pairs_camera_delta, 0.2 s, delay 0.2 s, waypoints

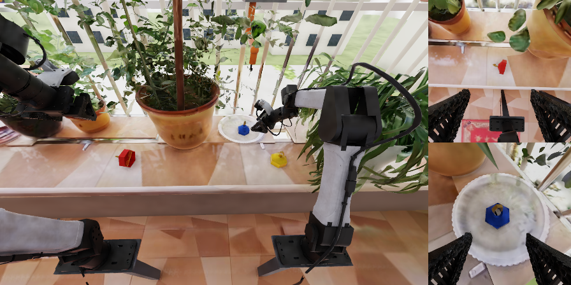R 206 -90 766, -62 25 74, 48 -63 61, 85. L -386 -72 435, -3 32 95, 100 -1 4, 94. Camera 568, 1 -70 -72

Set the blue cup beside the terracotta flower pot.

R: position x=-13 y=-1 z=+15 rotation rx=-0.8 ry=-0.2 rz=+0.5 grip=-1
